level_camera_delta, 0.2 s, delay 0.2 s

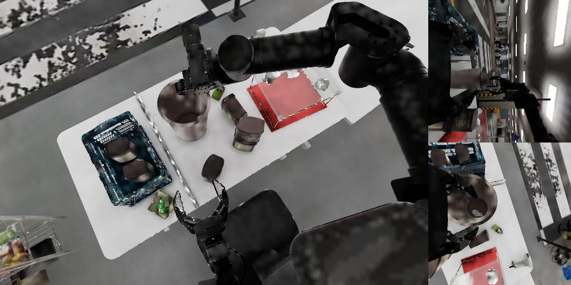R -63 685 406, -11 94 32, 98 4 21, 75. L -60 663 91, -34 -5 94, 94 5 34, 97. Camera 956, 0 95 30, 100 0 0

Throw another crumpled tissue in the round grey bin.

R558508526497518504501
